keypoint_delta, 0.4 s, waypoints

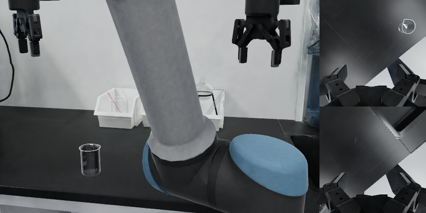R 231 109 839, 0 100 -1, 60 0 -80, 85. L -343 96 946, 1 100 2, 62 1 -79, 85. Camera 411, 0 25 97, 100 0 0

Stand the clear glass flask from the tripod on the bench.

R511479552508499506493499496
